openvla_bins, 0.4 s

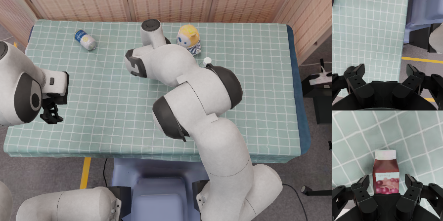R -50 -203 1159, 2 33 94, -42 86 -29, 72. L -353 -14 792, 2 32 95, 5 94 -32, 85. Camera 1071, -1 -32 -95

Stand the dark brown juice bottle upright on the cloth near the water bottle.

128 131 136 128 128 128 217 128 128 128 128 128 128 255
